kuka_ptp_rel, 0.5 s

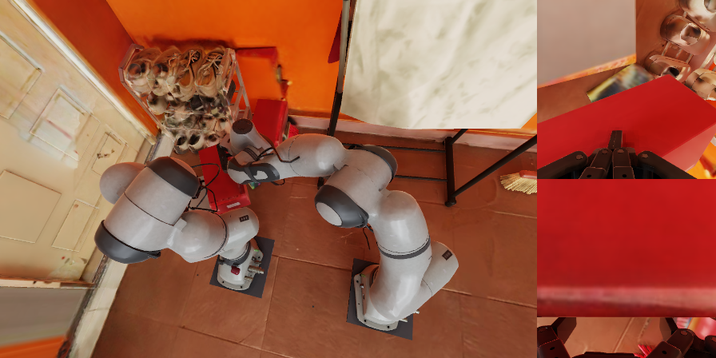R joints 50 35 12 -99 0 144 -61, 337 355 303, -1 23 -97, 87 48 10, 88. L joints 36 -13 31 -166 -60 138 7, 243 514 312, 62 -24 -74, 76 43 49, 0. Camera -106 -2 1326, 37 20 -91, 24 -96 -12

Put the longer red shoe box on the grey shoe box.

R: PTP_REL {A1 4.37, A2 8.11, A3 0.84, A4 11.01, A5 -2.40, A6 -3.55, A7 -0.81}
R: GRIP(88.0)
L: PTP_REL {A1 4.73, A2 7.20, A3 6.41, A4 3.91, A5 -0.50, A6 -3.42, A7 6.16}
L: GRIP(0.1)
